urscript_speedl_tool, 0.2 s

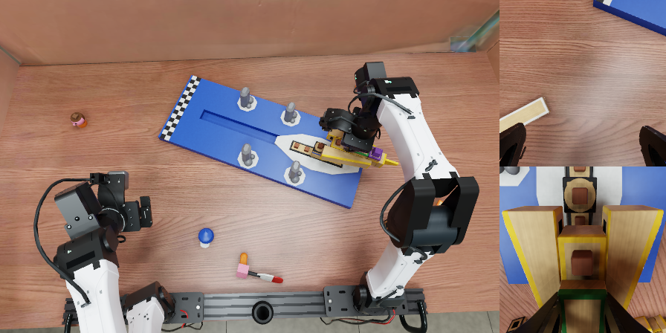R 260 769 354, -1 100 3, 35 -3 93, 31. L -285 743 190, -3 82 57, 100 1 5, 89. Camera 909, 0 93 36, 100 0 0

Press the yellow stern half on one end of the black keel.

speedl(in_tool([0.000, 0.000, 0.000, 0.00, 0.00, 0.00]), a=5) # right
rq_move(207) # right
speedl(in_tool([0.000, 0.000, 0.000, 0.00, 0.00, 0.00]), a=5) # left
rq_move(11) # left
